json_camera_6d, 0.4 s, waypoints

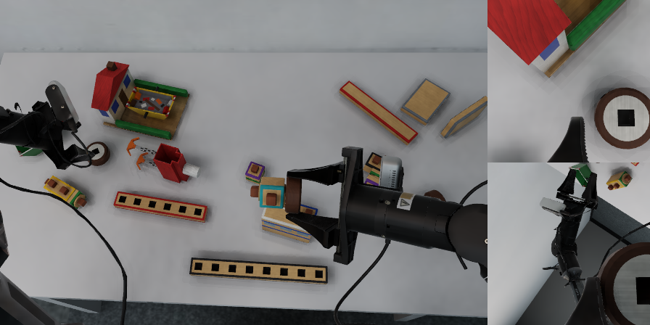R 71 43 579, -82 -14 56, -3 98 20, 51. L -330 -45 887, 44 10 89, 47 82 -33, 69. Camera 849, -6 -41 -91
{"right": {"position": [0.071, 0.043, 0.579], "rotation": [0.573, -0.146, 0.806, -0.033, 0.979, 0.201], "gripper": 0.051}, "left": {"position": [-0.330, -0.045, 0.887], "rotation": [0.764, -0.563, -0.316, 0.468, 0.820, -0.328], "gripper": 0.069}}

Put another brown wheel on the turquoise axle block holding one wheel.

{"right": {"position": [0.071, 0.043, 0.579], "rotation": [0.573, -0.149, 0.806, -0.031, 0.979, 0.203], "gripper": 0.009}, "left": {"position": [-0.343, -0.026, 0.907], "rotation": [0.730, -0.611, -0.307, 0.487, 0.780, -0.394], "gripper": 0.070}}
